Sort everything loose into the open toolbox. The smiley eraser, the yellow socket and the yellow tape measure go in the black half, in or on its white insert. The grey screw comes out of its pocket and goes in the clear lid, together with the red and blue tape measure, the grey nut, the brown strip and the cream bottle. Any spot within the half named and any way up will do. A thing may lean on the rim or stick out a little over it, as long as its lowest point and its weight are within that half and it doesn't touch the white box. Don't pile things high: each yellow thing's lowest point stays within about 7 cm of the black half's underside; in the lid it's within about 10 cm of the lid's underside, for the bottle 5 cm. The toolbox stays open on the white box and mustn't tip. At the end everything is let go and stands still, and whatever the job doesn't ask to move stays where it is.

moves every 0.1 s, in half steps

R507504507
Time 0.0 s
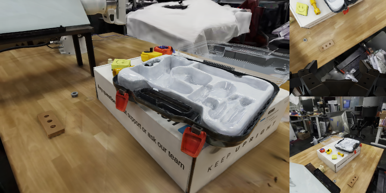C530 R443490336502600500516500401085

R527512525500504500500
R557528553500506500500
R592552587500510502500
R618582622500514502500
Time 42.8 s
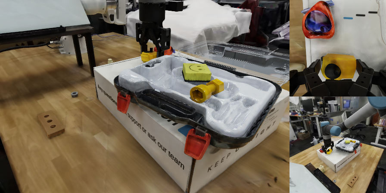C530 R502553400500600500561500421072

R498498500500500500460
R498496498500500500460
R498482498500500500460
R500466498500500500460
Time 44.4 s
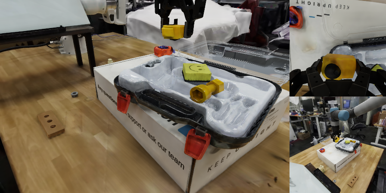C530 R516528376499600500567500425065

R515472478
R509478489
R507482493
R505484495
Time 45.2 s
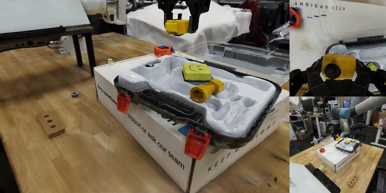C530 R518525373500600500567500426065

hold
hold
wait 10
R517508478500498500490
R561522422500494500490
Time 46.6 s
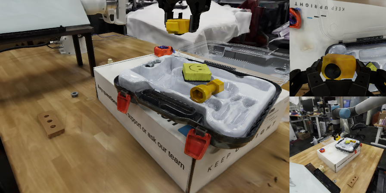C530 R519525373500600500567500426065

R613540345500490500490
R651556273498486500490
R628550300498488500490
R624552283498488500490
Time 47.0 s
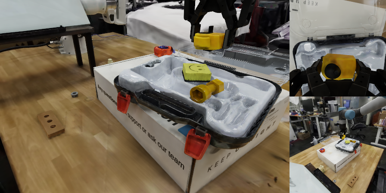C530 R533530352500600500570500429065

R596544315500490502490
R565532363500494502490
R541522408
R520512449
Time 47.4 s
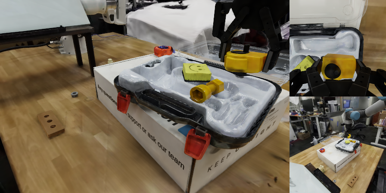C530 R543533335500600500573500431065

R509508473
R502506486
R501504494
hold
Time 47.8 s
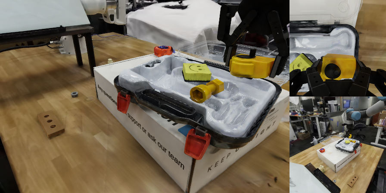C530 R544534332500600500573500431065

hold
R499500504
R499498504
R499498504
R499498504
R499498504
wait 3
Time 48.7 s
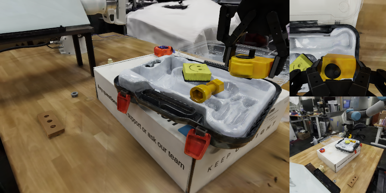C530 R543534332499600500573500431065

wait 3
R502510500
R502522500
R502522500
R502524500
R500520500
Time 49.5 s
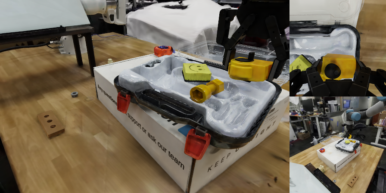C530 R544536332500600500573500431065

R500522500
R500524498
R500522498
R500518498
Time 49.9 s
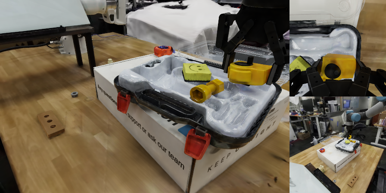C530 R544538332500600500573500431065

R498514498500500500516
R498508498500500500516
R500492498500500500516
R500478500500500500516
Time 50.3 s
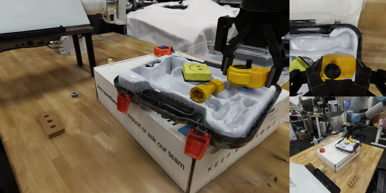C530 R544539332500600500573500431066

R494450503500496500514
R491422505
R479414513500490498500
R470414520500486498500
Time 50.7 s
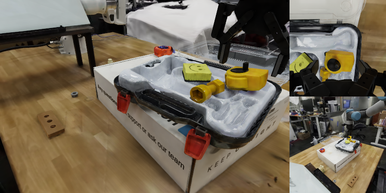C530 R542534333499600500574501433080

R470430520500486498500
R472444520500486498500
R482460514500490498500
R487470510500494498500
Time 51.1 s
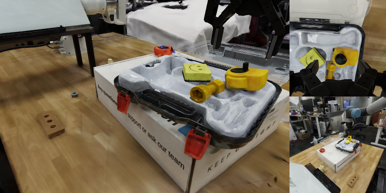C530 R539528335499600500578500437080

R493478505
R496484502
R496486500
R498488500
